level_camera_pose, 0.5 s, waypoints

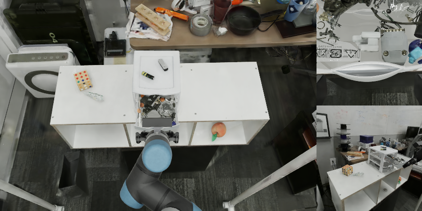R -7 928 371, -1 83 56, 100 0 1, 85. Camera 1053, 0 89 46, 100 0 0
R498732343499583556600500501085

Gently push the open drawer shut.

R498731351499583556600500501085
